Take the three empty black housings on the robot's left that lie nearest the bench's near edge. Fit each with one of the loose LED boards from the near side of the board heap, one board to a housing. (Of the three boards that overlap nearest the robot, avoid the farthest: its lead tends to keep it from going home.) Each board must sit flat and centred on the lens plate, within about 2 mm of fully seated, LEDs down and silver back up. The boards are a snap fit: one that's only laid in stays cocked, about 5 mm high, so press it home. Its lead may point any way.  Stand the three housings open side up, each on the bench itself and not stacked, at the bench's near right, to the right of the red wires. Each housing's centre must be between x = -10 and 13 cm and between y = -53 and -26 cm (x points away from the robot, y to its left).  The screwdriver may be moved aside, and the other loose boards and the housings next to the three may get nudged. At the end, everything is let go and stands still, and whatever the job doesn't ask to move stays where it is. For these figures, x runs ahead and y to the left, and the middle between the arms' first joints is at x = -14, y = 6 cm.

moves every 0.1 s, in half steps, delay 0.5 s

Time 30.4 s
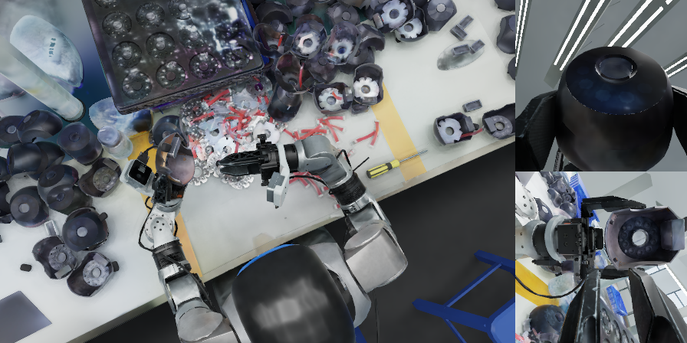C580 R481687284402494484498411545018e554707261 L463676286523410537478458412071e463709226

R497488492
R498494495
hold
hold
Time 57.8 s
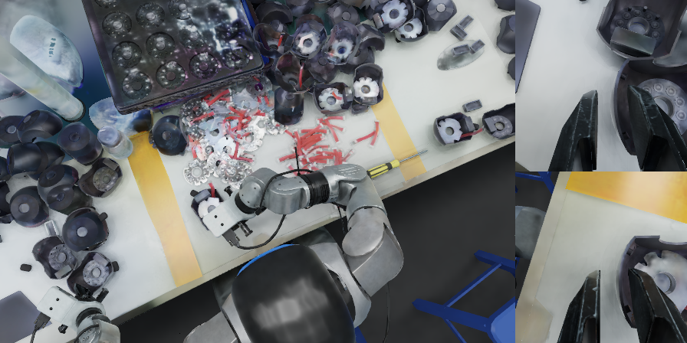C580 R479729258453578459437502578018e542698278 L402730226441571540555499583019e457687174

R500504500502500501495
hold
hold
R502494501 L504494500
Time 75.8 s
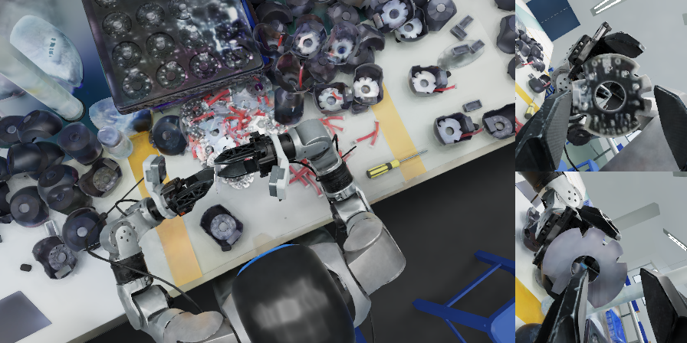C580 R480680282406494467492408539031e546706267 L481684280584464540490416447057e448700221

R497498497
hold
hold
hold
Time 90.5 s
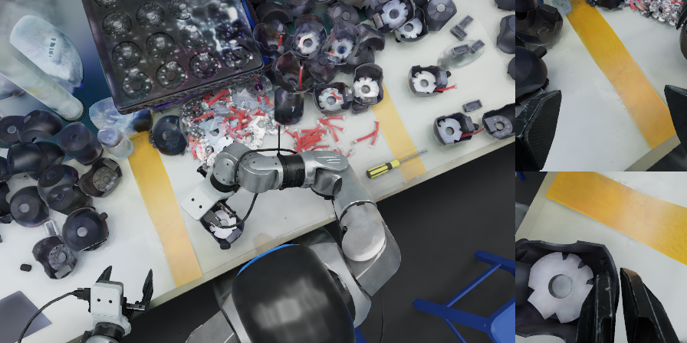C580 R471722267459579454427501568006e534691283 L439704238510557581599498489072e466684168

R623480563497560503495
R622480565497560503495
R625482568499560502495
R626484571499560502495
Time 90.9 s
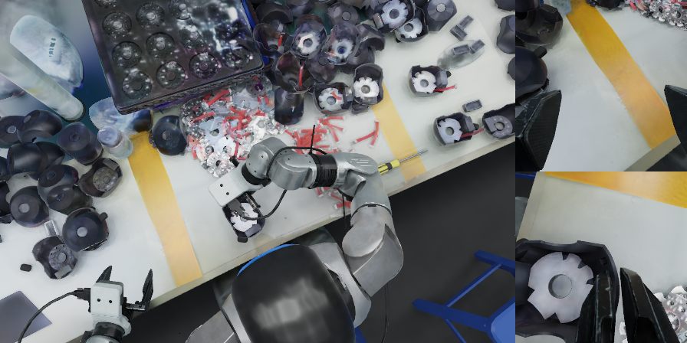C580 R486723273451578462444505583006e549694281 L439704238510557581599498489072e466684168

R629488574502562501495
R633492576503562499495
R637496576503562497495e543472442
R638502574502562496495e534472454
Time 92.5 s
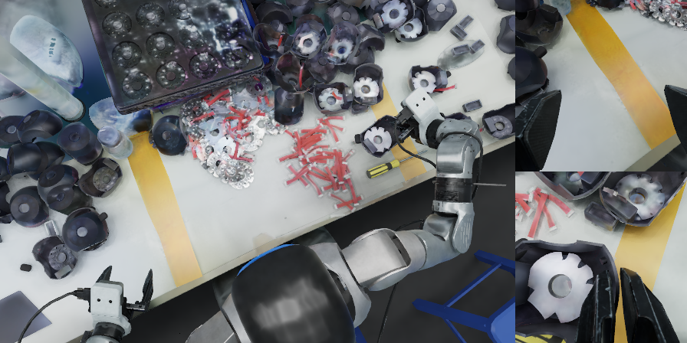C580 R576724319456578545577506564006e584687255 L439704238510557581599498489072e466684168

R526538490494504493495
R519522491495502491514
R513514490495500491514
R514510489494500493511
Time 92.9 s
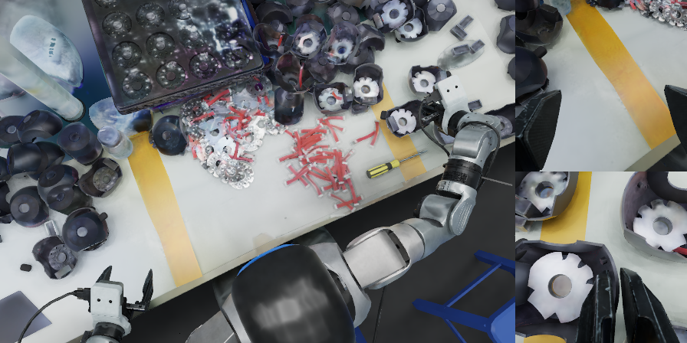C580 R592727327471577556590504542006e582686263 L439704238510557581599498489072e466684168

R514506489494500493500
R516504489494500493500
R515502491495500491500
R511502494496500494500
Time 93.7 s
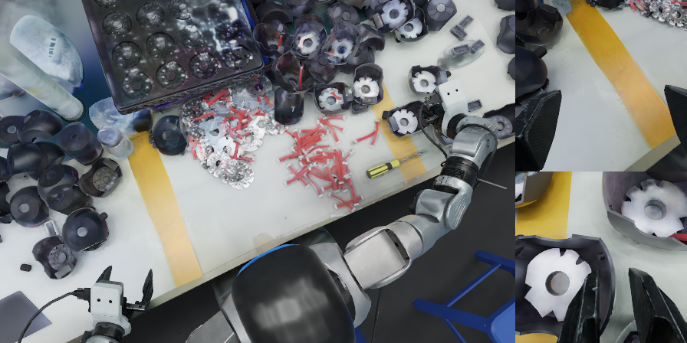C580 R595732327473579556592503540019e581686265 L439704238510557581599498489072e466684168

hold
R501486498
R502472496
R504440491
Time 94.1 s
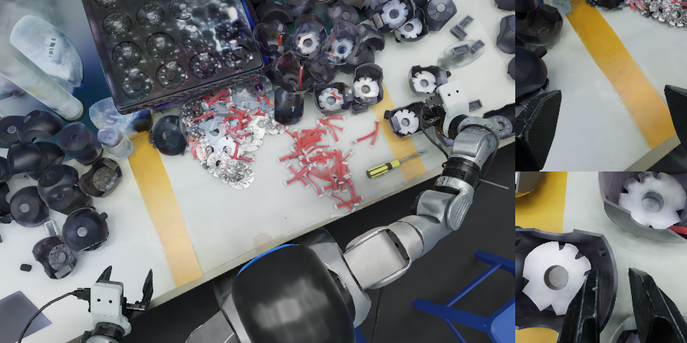C580 R596732326475580555592502540019e581686264 L439704238510557581599498489072e466684168

R505412489
R496396500505500504540
R488394512505500504540
R486420518504500506540
R490444513502500505531
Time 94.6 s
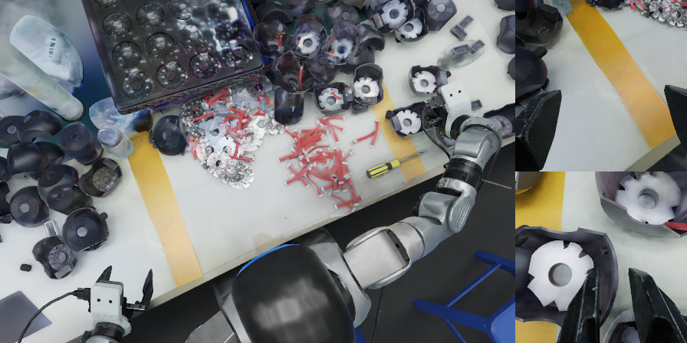C580 R597731325476581554592501539019e582685264 L439704238510557581599498489072e466684168

R492474508502500505519
R497486503501502503507
R497494501
R497494503
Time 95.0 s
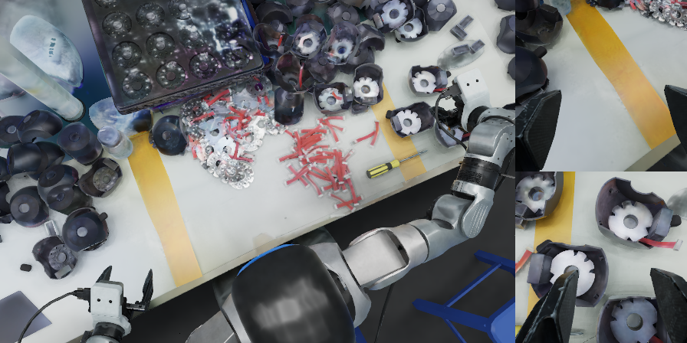C580 R598714325477581555592499540057e586679262 L439704238510557581599498489072e466684168

R498496504
R498494504
R499496502
hold
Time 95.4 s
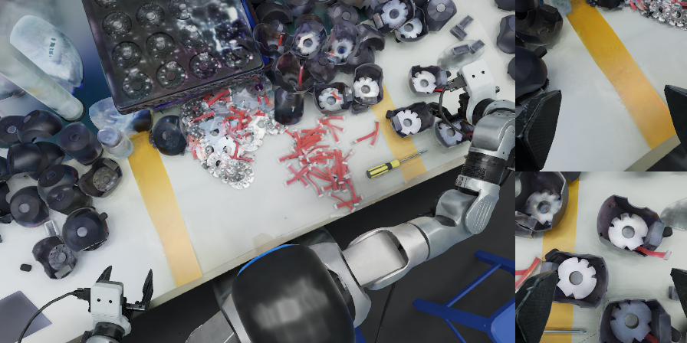C580 R597709326477581554592500539081e586676263 L439704238510557581599498489072e466684168

hold
hold
hold
hold
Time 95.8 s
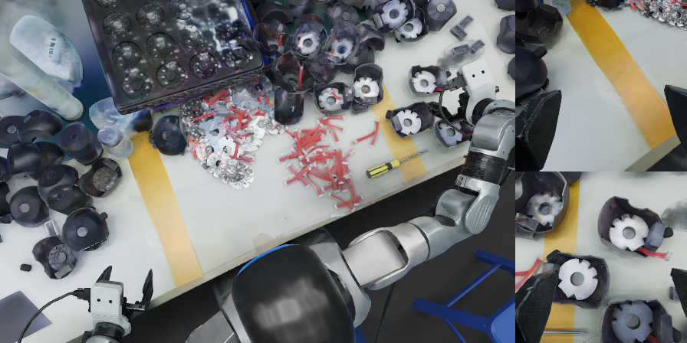C580 R597709326476580555592501539081e586676263 L439704238510557581599498489072e466684168

hold
hold
hold
hold
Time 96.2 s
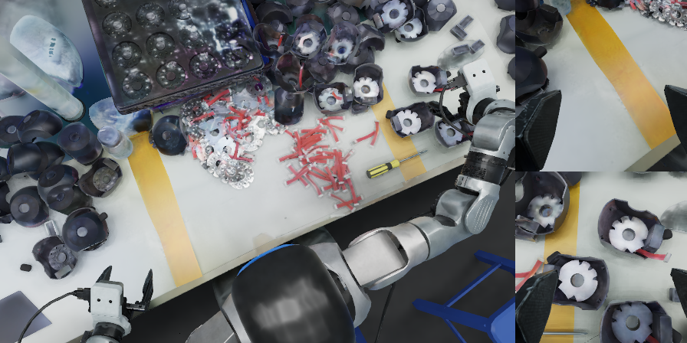C580 R597709326476580555592501539081e586676263 L439704238510557581599498489072e466684168

hold
hold
hold
hold
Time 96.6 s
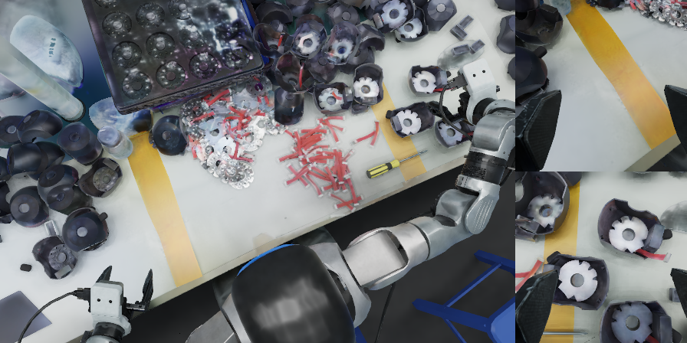C580 R597709326476580555592501539081e586676263 L439704238510557581599498489072e466684168

hold
hold
hold
hold
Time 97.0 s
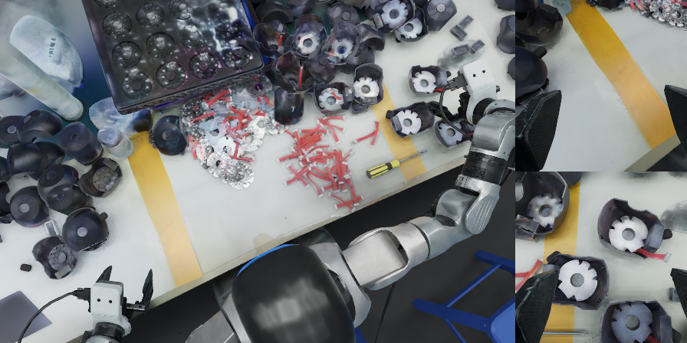C580 R597709326476580555592501539081e586676263 L439704238510557581599498489072e466684168

done
